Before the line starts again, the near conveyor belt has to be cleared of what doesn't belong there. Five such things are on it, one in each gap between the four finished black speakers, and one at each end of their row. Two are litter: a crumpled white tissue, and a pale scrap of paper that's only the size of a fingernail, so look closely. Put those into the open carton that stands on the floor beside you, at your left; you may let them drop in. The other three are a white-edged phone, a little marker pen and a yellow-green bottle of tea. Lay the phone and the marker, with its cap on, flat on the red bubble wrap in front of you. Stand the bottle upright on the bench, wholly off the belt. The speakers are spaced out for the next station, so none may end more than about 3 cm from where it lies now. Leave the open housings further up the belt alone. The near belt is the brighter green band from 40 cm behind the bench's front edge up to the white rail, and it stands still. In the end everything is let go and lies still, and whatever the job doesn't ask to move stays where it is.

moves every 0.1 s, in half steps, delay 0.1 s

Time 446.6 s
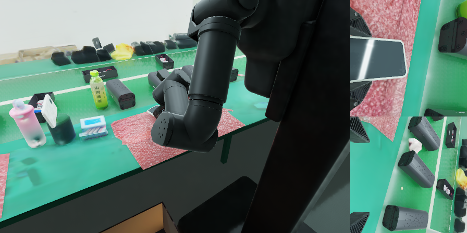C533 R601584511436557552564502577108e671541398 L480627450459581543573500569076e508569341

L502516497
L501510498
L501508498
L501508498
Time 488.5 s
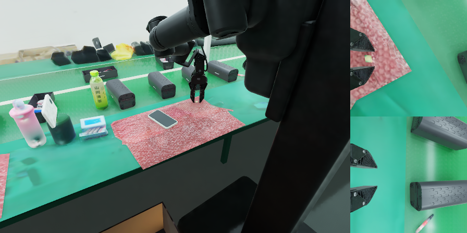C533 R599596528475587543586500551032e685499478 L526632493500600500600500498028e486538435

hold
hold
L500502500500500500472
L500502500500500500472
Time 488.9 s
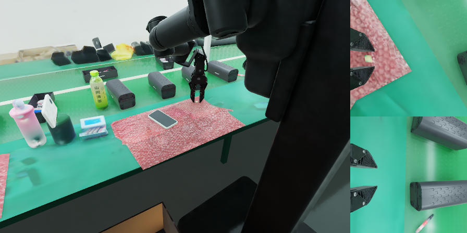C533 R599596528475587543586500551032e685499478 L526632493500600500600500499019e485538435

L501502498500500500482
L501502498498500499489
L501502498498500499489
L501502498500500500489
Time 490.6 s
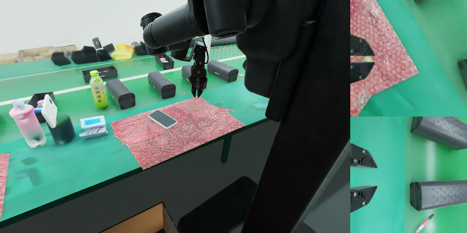C533 R599596528475587543586500551032e685499478 L522618487498600499600502505012e477534429

L460472450502496501490
L461484445499496502490e450464455
L475490464e465458476
L467490466502498504490
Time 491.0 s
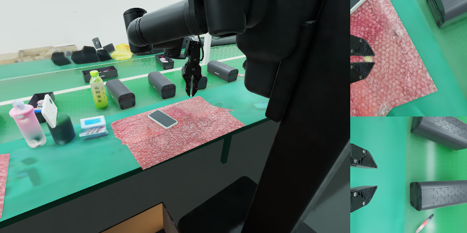C533 R599596528475587543586500551032e685499478 L515614477497600498600503508012e466530419

L460490454501496503490
L453492443499494502490
L473494464
L471494463501498503490e477470469
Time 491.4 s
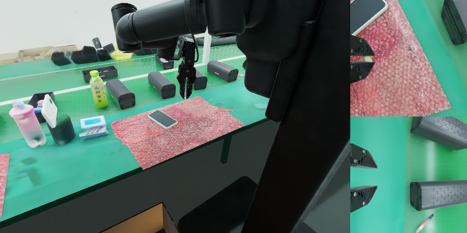C533 R599596528475587543586500551032e685499478 L507613467496600498599504511012e460526410

L464494452501496503490e472466457
L451490446500496504490
L470494465
L473494464501498503490
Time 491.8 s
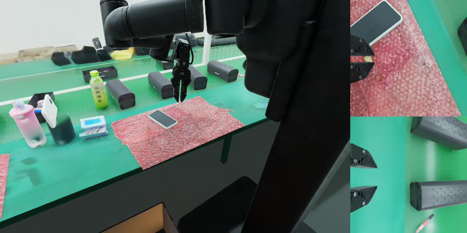C533 R599596528475587543586500551032e685499478 L500613458495600497599506513012e455522400

L464492452501496503490
L455492444501494503490
L470494465
L473494464500496500490e492480460
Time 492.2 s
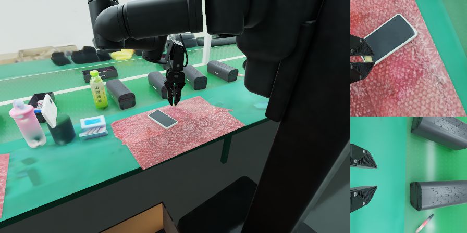C533 R599596528475587543586500551032e685499478 L493612448493600497598507517012e452520389

L466492453499496502490e491476445
L452492445500496504490
L470494465
L471492463502496501490
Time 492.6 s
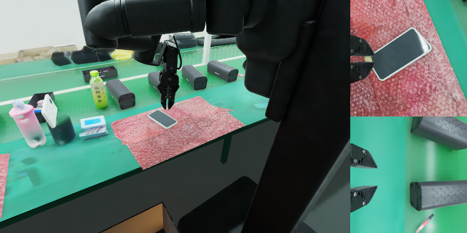C533 R599596528475587543586500551032e685499478 L486611438492600496598508519012e451517378

L464492452502496501490
L456492445499494502490
L472494466
L472494466501496503490
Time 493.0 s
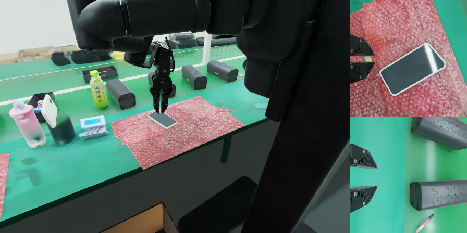C533 R599596528475587543586500551032e685499478 L479610429492600496597509522012e452515366

L467494451
L460494443501496503490
L473496464
L476498462501496503490
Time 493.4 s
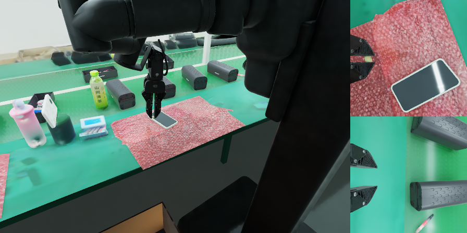C533 R599596528475587543586500551032e685499478 L473610419490599496596511525012e454513355

L471498447501494503490
L466498437499494502490
L479498461
L482500461501496503490
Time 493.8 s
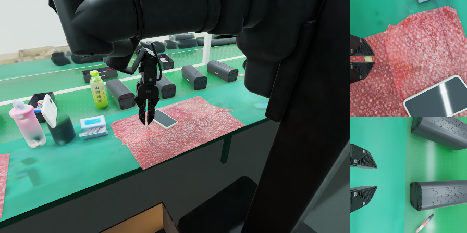C533 R599596528475587543586500551032e685499478 L467610408489599494595512528012e459511345

L479504447501494503490
L478506433499494502490
L488504455
L491506454500496500490
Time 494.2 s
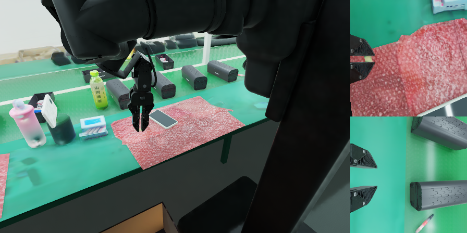C533 R599596528475587543586500551032e685499478 L463611397488599494594513531012e464509335

L489510442501494503490
L489512430499494502490e538470453
L498508454e522474476
L497510451498496503490
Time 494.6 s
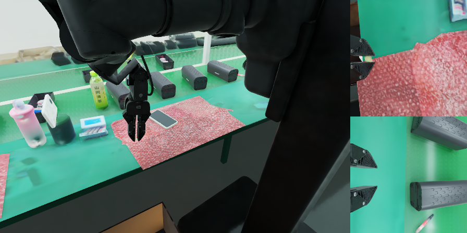C533 R599596528475587543586500551032e685499478 L461613386487599494593514534012e471506327

L499516441501494503490
L503518427497494501490
L501510453
L507514458500496500490
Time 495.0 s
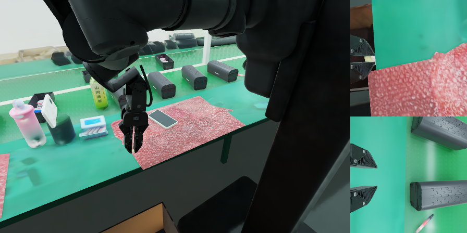C533 R599596528475587543586500551032e685499478 L461616374486599492592516537012e478502321

L509520444502496501490
L513524428499494502490
L509514454e521476489
L514516455498496499490e516474493
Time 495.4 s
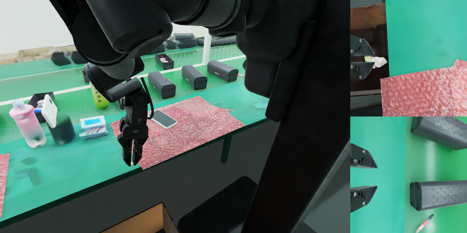C533 R599596528475587543586500551032e685499478 L462620363485599493590517540012e485499316

L512522442499496502490
L520526430497494501490
L517518454
L512518453498494499490
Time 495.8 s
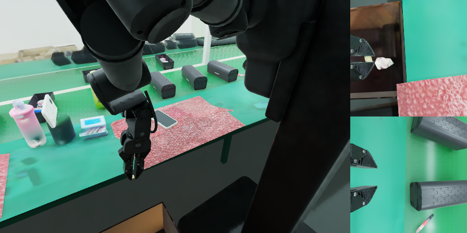C533 R599596528475587543586500551032e685499478 L465624353484598491589518542012e490495314

L511522444499494502490
L516526428499494502490
L513518452
L513518449497494501490e504486500
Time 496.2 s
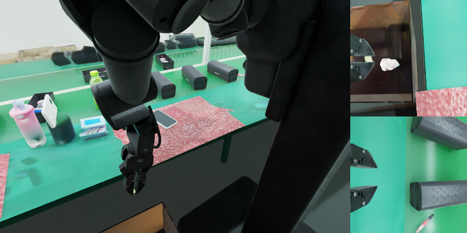C533 R599596528475587543586500551032e685499478 L467628342483598491587519545012e494493312

L511520448e502488501
L515520441497496501490
L512516453
L507512469
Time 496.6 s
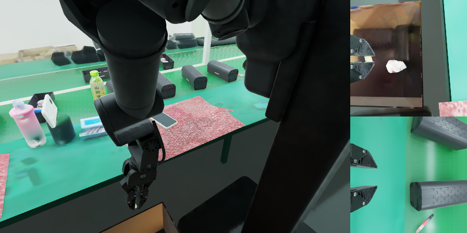C533 R599596528475587543586500551032e685499478 L469632333482598491586520547012e495491312

L504508474498496499490
L502508478
L503508480
L502506485
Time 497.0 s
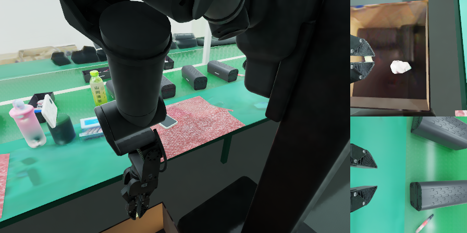C533 R599596528475587543586500551032e685499478 L470634328483598489585520548012e496491311

L500506488
L499504490501498503490
L498504492
L499504490
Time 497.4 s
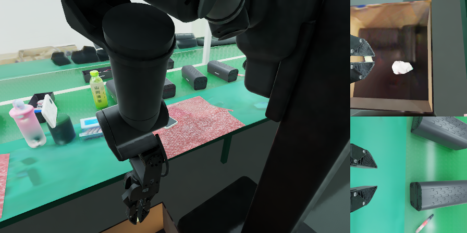C533 R599596528475587543586500551032e685499478 L471635326482598489585521549012e497491311

L498504492
L499504494
L496502500
L496500502
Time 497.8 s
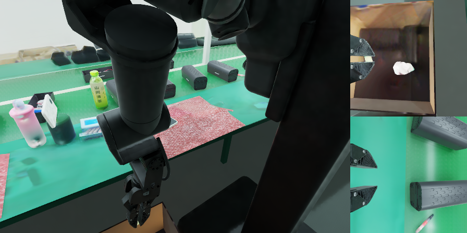C533 R599596528475587543586500551032e685499478 L471635324482598489585521549012e497491311

L496500502
L496500502
L496500502
L496500502
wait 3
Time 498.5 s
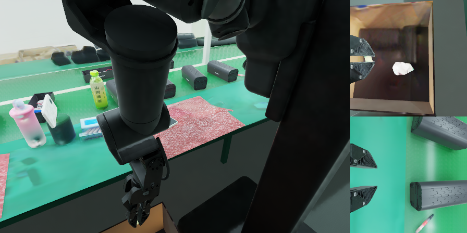C533 R599596528475587543586500551032e685499478 L471635325482598490585521549012e497492311

hold
L498500499500500500535
L500500500500500500535
L500500500500500500528
L500500500500500500511
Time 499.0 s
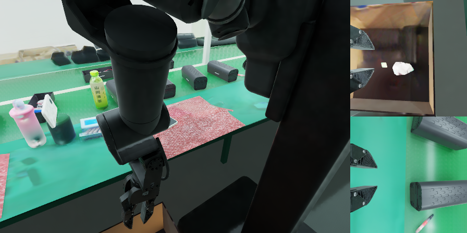C533 R599596528475587543586500551032e685499478 L471635324482598490585521549042e497492311

hold
hold
hold
hold
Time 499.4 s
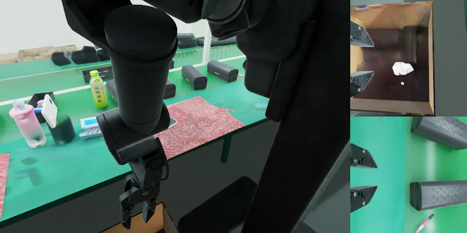C533 R599596528475587543586500551032e685499478 L471635324482598490585521549045e497492311

hold
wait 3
R508506526498496499500 L493488526503502499500
R515514552498490499500 L486476553506504499500
R514508551 L487480548504504500500
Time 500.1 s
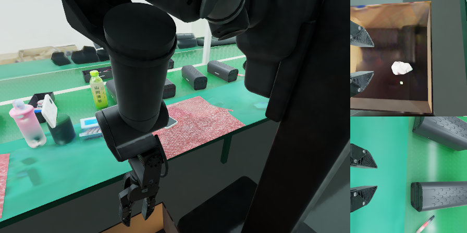C533 R600598532473587540584500555032e684499479 L469633330482598492585519548045e497491311

R513508548499494497500 L489480545504504500500
R512512557498488496500 L489474556507504500500
R516510573499490497500 L484470568508504498500
R510506548 L490480543
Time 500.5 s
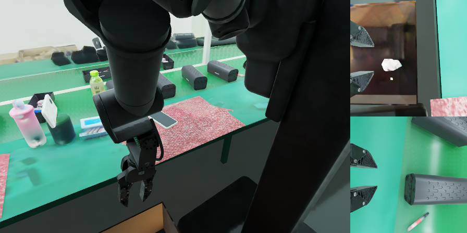C533 R604600543473589537580499560032e683501482 L467628340483598496587517547045e496490312

R510506548500492500500 L486480545504504500500
R513512555498488499500 L487476555507506500500
R520512571499490497500 L481470568509506501500e482490510
R509506546499492497500 L488480547504504500500e485492509
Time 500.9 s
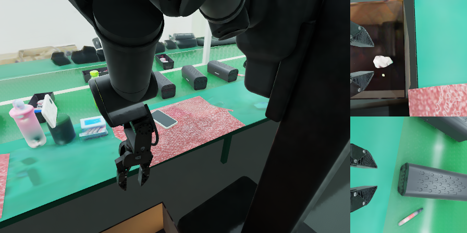C533 R607603553471590534575499566032e680503485 L464623351483599501588515546045e495489313

R510506548499494497500 L489480545504506500500
R511512558498490499500 L490476555506504499500
R516512569498490499500 L483470569509506501500
R509508546498492499500 L486480550506506501500
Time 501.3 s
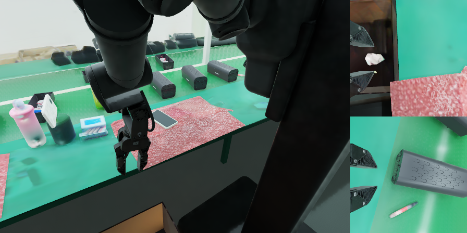C533 R610605563470591530570499571032e677507490 L462619361483598505589513543045e492489314

R507508546499492497500 L490482548506504499500
R509516555499490497500 L489478559507504500500
R511518566498490499500 L483472574509506501500
R506512544498492499500 L490482550507504500500e478498512
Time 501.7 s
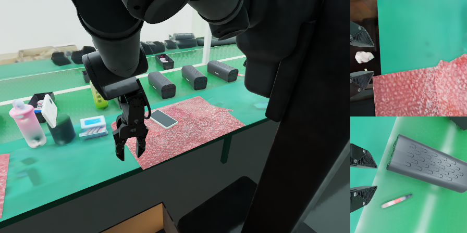C533 R613608574470592527564499577032e671511495 L460614372485598510590510541045e489490315

R502518543498492499500 L488482549506504501500e477498514
R499530551497488498500 L496482556506506499500
R499536558498488496500 L491478572507508500500
R496524537498492499500e465536518 L493484550504504500500
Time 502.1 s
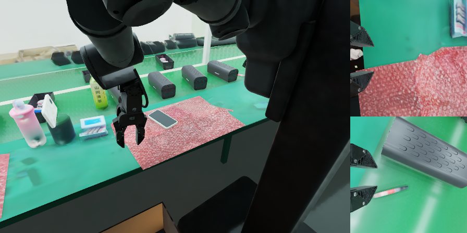C533 R614613582470592523559499581032e665516500 L458611382485598514592508539045e484491318

R492530532498492499500e462540516 L493486550506504501500
R489546538497490498500 L494484560507504500500
R484554542497488498500 L493482573507506500500
R487532529498492499500 L493488550504504500500
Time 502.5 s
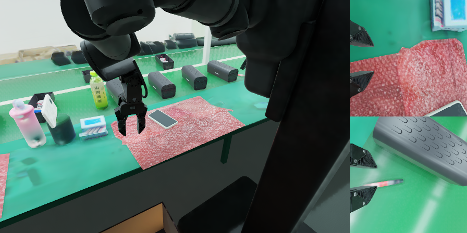C533 R612621591469593518551500586032e654524505 L457608396486597519593506536045e479495321

R490524520498496499500 L497490550506504501500
R489524521498494499500 L498488560507504500500
R486530519498494499500 L501486575508504498500
R489520514 L497490550504502500500e475506525
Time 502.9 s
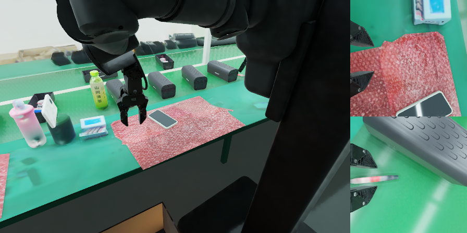C533 R611627595470594516547500588032e645528508 L457605407487596524594504534045e473498326

R494508506 L500492549506504501500e475506525
R498500503 L504494559507504500500
L505490571507506500500
R496498502 L500492549
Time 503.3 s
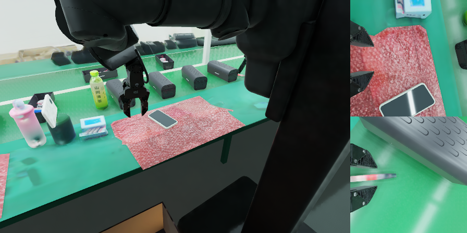C533 R611628596470594516548500588032e642530509 L458603419488595528595503531045e467502332

R494498501 L502492550506504499500
R496500500 L503492556506504499500
L502492558507504500500
L502494546
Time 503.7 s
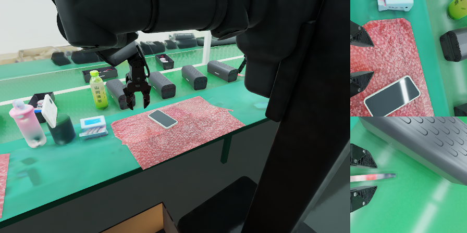C533 R610628596470594516547500588032e642530509 L459602430489594532596501529045e463505338

L500494531
L500496526503502499500
L499496525
L501496522503502499500
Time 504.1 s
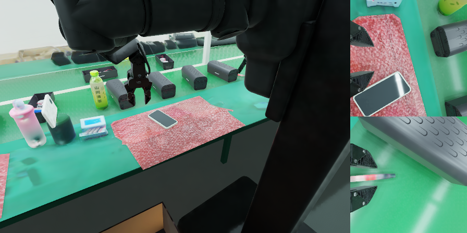C533 R610628596470594516547500588032e642530509 L459601435490594534596501528045e460508341

L500496519
L499498513
L500498512
L500498512502500501500
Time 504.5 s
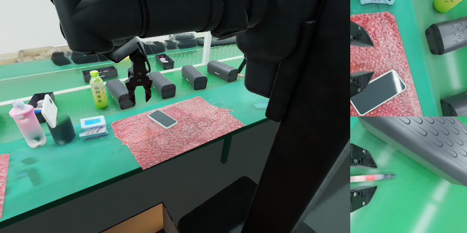C533 R610628596470594516547500588032e642530509 L459601438490593535596500527045e459509344

L500498512
L500498512
L501500510
L500500504
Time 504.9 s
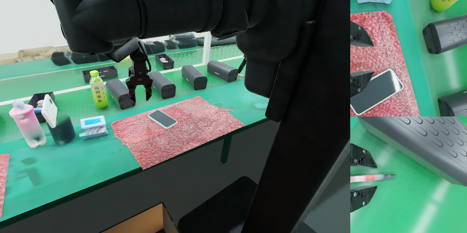C533 R610628596470594516547500588032e642530509 L459600440490593535596500527045e459509345

hold
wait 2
R500504500501496498495
R499508497501492498495
R500512496500492500500
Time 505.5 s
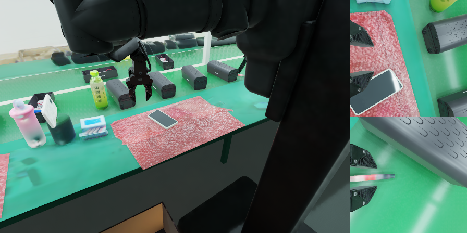C533 R610628596469594516545500589029e641530509 L459600440490593535596500527045e458510345

R501514494500492500500
R501514494499492497500
R500510496
R498508499
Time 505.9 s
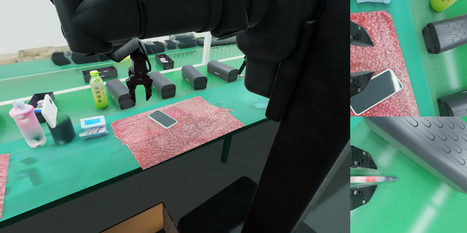C533 R610631595469594514541500591028e640531508 L459600440490593535596500527045e458510345

R500510500
R500510500
R498508499
R500506500
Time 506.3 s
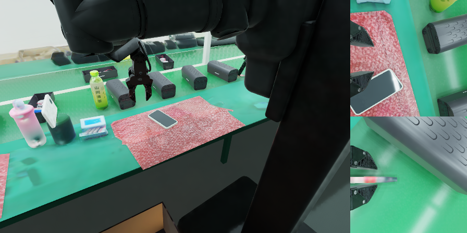C533 R610632595469594514541500591028e639532509 L459600440490593535596500527045e458510345

R500508500
R501508498
R499508497
R500508500
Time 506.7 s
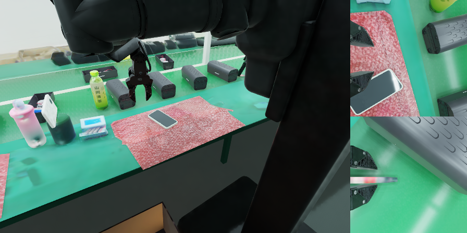C533 R610633595469594514541500591028e638533509 L459600440490593535596500527045e458510345

R500508500
R500500500
R500500500
hold
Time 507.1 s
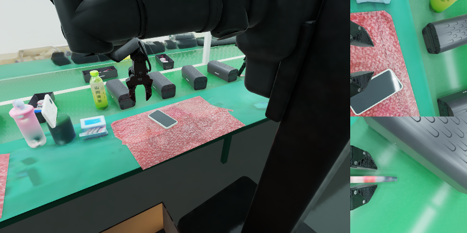C533 R610633595469594514541500591028e638533509 L459600440490593536596500527045e458510345

hold
R500500500500500500480
R500500500500500500480
R502502501500500500486
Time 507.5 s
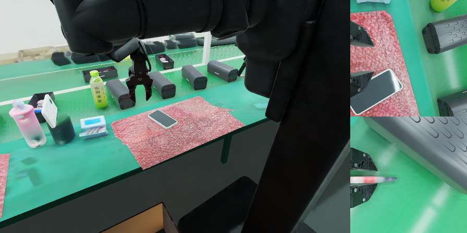C533 R610633595469594514541500591011e637533509 L459600440490593536596500527045e458510345

hold
hold
hold
hold
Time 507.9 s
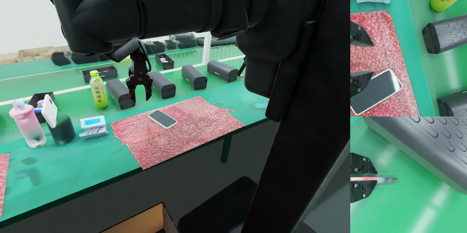C533 R610633595469594514541500591011e641532508 L459600440490593536596500527045e458510345

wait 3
R508474486
R514444473
R522446457
R520468444
R524482430
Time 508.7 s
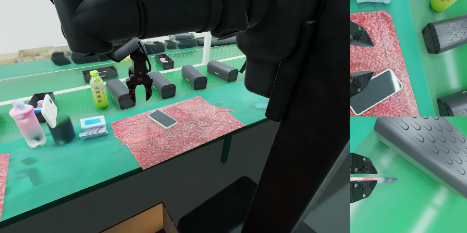C533 R613625587469594514541499591011e654525505 L459600440490593536596500527045e458510345

R517488457
R513492456
R508494441
R516494428
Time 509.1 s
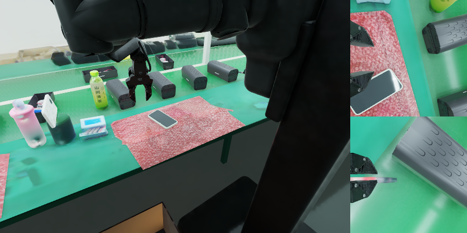C533 R616624576469594514541500591011e664520499 L459600440490593536596500527045e458510345

R512494453
R492496455
R476496443
R469494432
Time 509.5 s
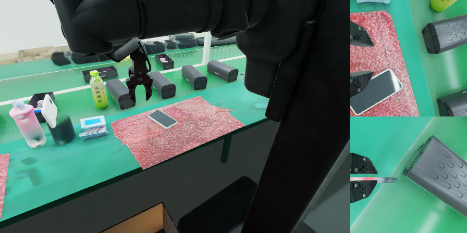C533 R615623565469594514541499591011e671516495 L459600440490593536596500527045e458510345

R484496457
R472498466
R456498461
R439496451
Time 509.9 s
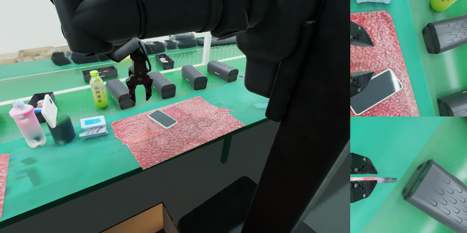C533 R610623555470594514541499591011e673514494 L459600440490593536596500527045e458510345

R458494469
R457494471
R447494468
R431496455
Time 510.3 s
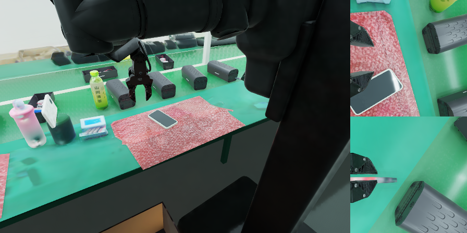C533 R601623548470594514541499591011e672515494 L459600440490593536596500527045e458510345

R454494472
R456494473e493520503
R448494466e488528504
R433500449
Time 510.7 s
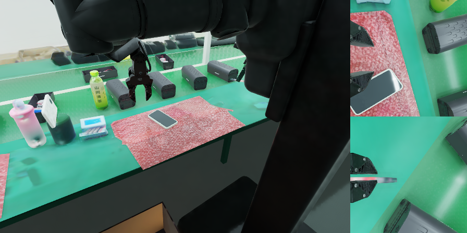C533 R591622541470594515541499591011e670518496 L459600440490593536596500527045e458510345

R458500465
R458496469
R449498464
R433498452
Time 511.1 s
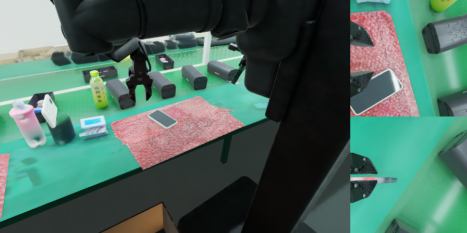C533 R582623533470594514541499591011e666523497 L459600440490593536596500527045e458510345

R454494472
R456494473
R447494468
R433494452
